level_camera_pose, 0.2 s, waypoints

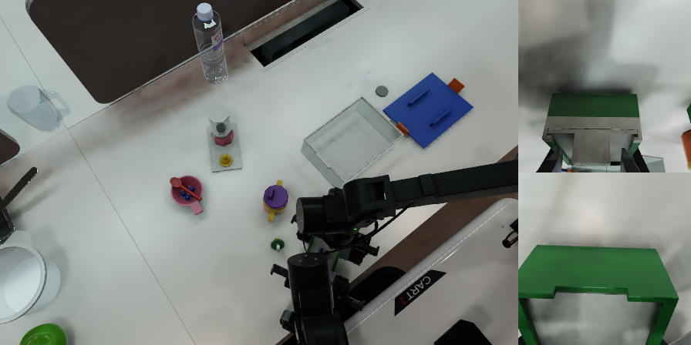R 140 737 119, -8 99 -15, 92 1 -40, 66. L 120 712 73, 20 87 45, -92 0 40, 36. Camera 772, 0 93 37, 100 0 0
R535684280492599485592501460066 L530678268520587545408500540036

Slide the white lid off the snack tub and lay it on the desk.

R535686280493599485592500461052 L531682270520586546408501540037
